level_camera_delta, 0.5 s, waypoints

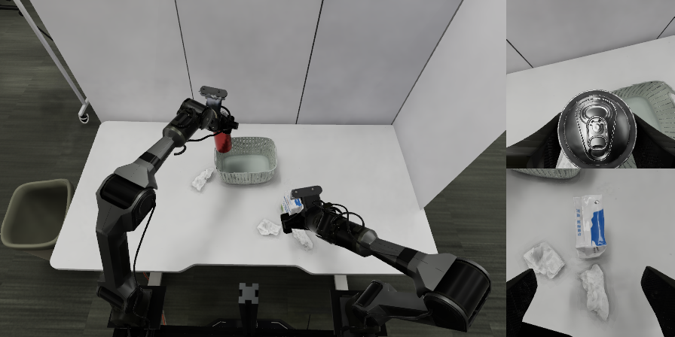R 148 827 380, -14 84 52, 96 0 26, 100. L -96 734 645, 18 82 55, 96 -2 -28, 57. Camera 959, 1 84 55, 100 -1 0

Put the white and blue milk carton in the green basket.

R500500500 L519482503506503500460
